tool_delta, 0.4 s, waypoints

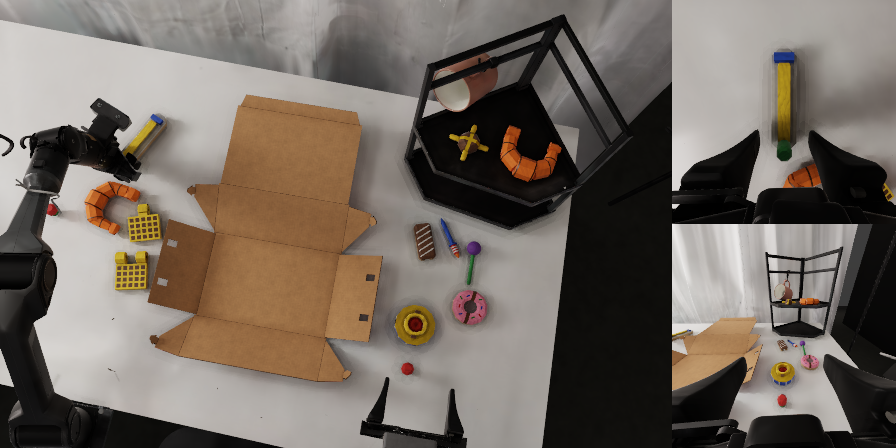R 131 1089 34, 17 17 97, 99 -2 -17, 100. L -431 1238 498, 19 94 28, 82 1 -58, 66. Camera 1272, 0 96 28, 100 0 0

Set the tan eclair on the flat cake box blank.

L500500513500501499499
